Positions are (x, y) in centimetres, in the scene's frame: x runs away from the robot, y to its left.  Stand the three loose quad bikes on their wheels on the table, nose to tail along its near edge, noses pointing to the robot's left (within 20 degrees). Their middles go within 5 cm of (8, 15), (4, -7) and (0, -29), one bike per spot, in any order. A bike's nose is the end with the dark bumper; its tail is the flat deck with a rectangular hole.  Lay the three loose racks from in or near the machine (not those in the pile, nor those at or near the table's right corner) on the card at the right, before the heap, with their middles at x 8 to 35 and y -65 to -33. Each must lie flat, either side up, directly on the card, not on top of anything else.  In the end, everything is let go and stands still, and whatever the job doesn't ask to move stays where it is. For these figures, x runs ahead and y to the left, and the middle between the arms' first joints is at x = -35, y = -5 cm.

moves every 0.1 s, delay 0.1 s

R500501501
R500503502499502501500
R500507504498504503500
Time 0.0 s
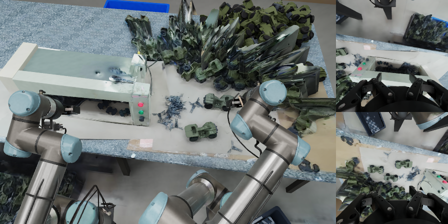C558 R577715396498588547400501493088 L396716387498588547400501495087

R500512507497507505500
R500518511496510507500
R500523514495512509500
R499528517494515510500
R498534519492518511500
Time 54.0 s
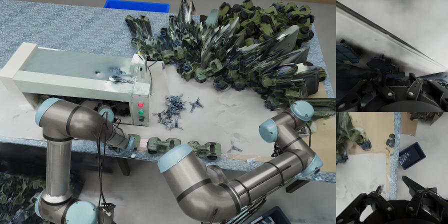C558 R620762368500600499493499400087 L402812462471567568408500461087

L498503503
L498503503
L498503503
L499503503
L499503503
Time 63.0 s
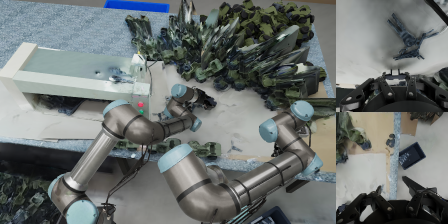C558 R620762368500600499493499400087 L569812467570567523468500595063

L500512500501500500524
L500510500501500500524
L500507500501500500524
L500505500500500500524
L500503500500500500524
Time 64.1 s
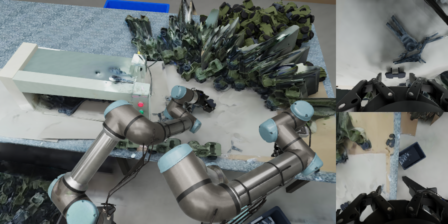C558 R620762368500600499493499400087 L569813467570567525467500594087

L474437472503489494500
L461436459502493496500
L453438451501496498500
L461453459
L458455456
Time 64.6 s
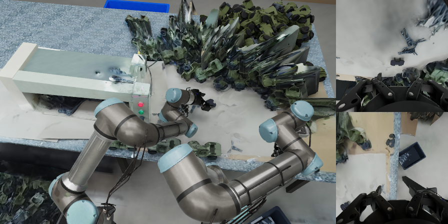C558 R620762368500600499493499400087 L561796459570563534457500590087

L456456453
L451452448
L447449444
L458460456
L457459455
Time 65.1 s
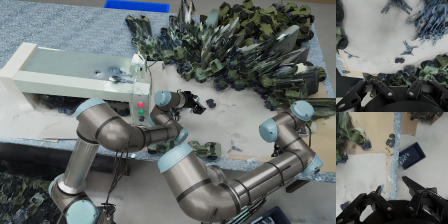C558 R620762368500600499493499400087 L546781443570562534456500590087

L455458453
L450453448
L446450444
L458461455
L456460454
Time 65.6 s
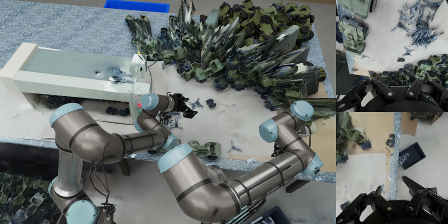C558 R620762368500600499493499400087 L533769431570562535456500590087

L455459453
L450454448
L446451444
L458462456
L456461454
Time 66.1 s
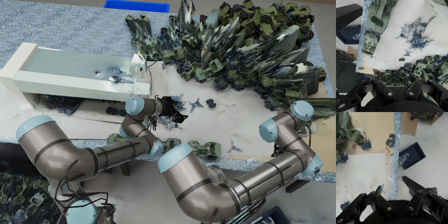C558 R620762368500600499493499400087 L519756416570562535456500590087

L455460453
L450455448
L446451444
L457462456
L470474469
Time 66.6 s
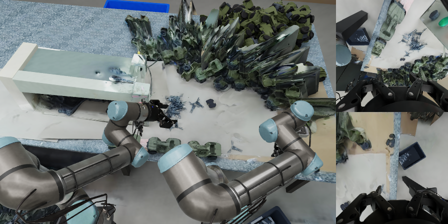C558 R620762368500600499493499400087 L506743402570562535456500590087

L482486481
L491494490
L496498495
L498499497
hold
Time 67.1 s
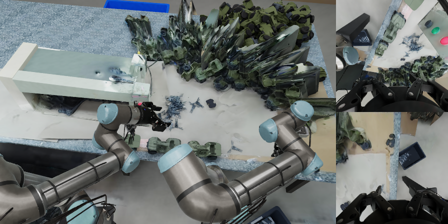C558 R620762368500600499493499400087 L500738396570562535456500590087

L495504501
L482516509500501502500
L462534519500501504500
L438554528499501505500
L413571533499501506500
L391583531498501505500
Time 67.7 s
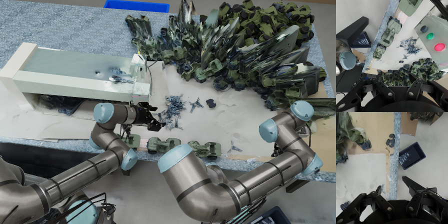C558 R620762368500600499493499400087 L490747401568565534457499590087

L410567522498500504500
L399569514
L393568504499499499500
L414553500
L408553492500499496500
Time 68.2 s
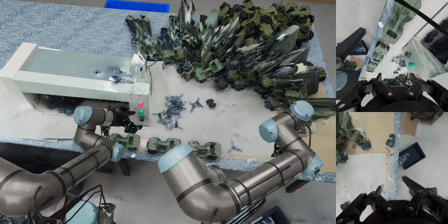C558 R620762368500600499493499400087 L462767407566567533457499590087

L409549485501498495500
L410546479502497494500
L419539477503497493500
L437529479503497494500
L459518484502498496500
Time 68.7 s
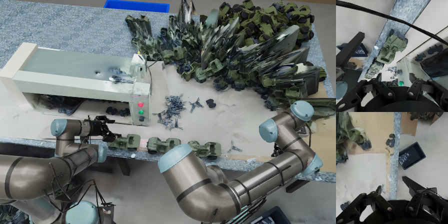C558 R620762368500600499493499400087 L434782402569563535455500589087

L476510489502499497500
L488505494
L494502497
L497501498
L499501499
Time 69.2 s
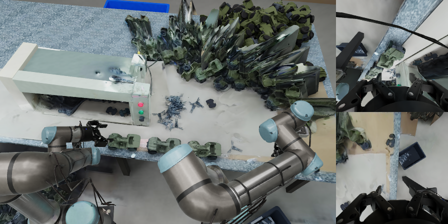C558 R620762368500600499493499400087 L428785400570561537454500589087

hold
L498502506
L494505526500499500500
L488512554500498500500
L480522583500497499500
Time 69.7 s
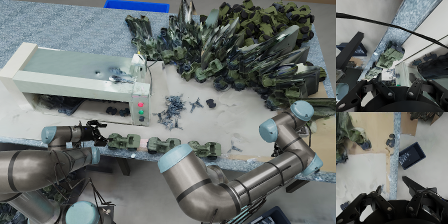C558 R620762368500600499493499400087 L427786402570561537454500589087

L473536606500496499500
L466549618501496498500
L472543593501497499500
L471550588501497499500
L472550575
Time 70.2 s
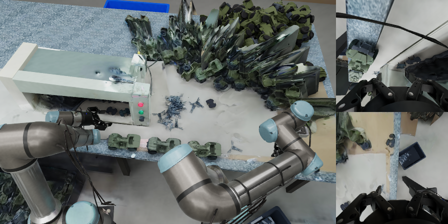C558 R620762368500600499493499400087 L420795430570560539451500587087

L477544561501498499500
L483533542
L489521525
L494511513
L497505506
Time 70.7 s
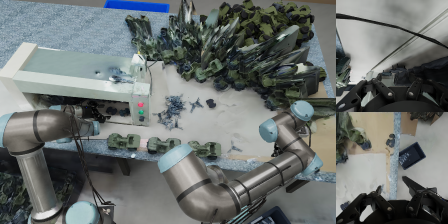C558 R620762368500600499493499400087 L413807447570559541449500586087

L499502503
hold
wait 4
L501502502500499500500
L503504505500498500500
L503504505
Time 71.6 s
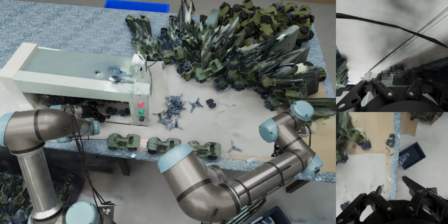C558 R620762368500600499493499400087 L413808448569559542449500586087

L504506507
L505506507500498500500
L506507508
L506506507500498500500
L506506506
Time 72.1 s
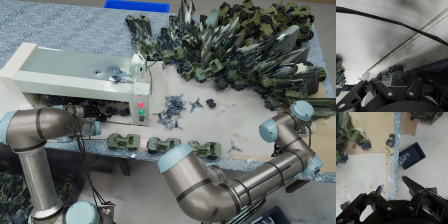C558 R620762368500600499493499400087 L414809450569559543447500585087

L506506505
L506506505
L506506504
L505505504
L504504503
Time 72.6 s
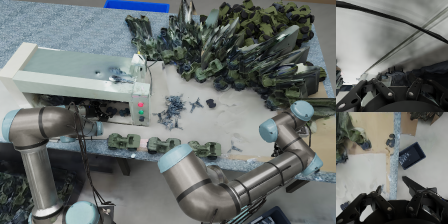C558 R620762368500600499493499400087 L416811452568558544446500584087

L504504503
L504504502
L504504502
L504503502
L503503502
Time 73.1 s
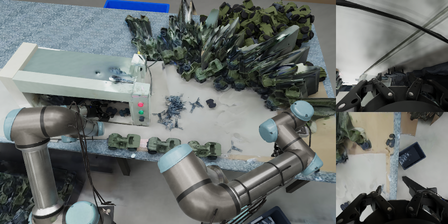C558 R620762368500600499493499400087 L417812453568558544446500584087

L503503502
L503503502
L503503502
L503503502
L503503502
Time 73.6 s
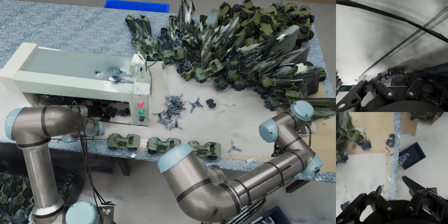C558 R620762368500600499493499400087 L418813453568558544446500584087

L503502502
L503502502
L503501502
L502502501500500500460
L502502501500500500460
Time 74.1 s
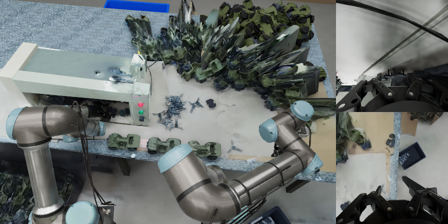C558 R620762368500600499493499400087 L418814454568558544446500584087

L501502501500500500460
hold
L501501500499500500460
L501501500499500500460
L501501500499500500460
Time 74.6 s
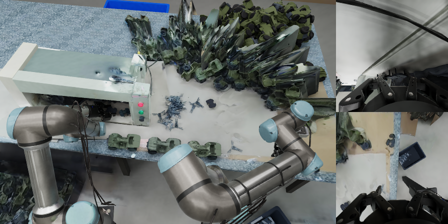C558 R620762368500600499493499400087 L419814454568558544446500584066

L499494499500500500460
L498488497
L490479488
L482471480
L473462464500508501490
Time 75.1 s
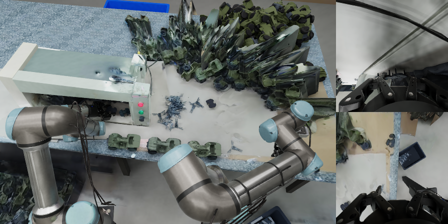C558 R620762368500600499493499400087 L417811452568558544446500584066

L467455451500516501490
L471450438500524500490
L477446428500530500490
L485457441500524499490
L494456437500523499490
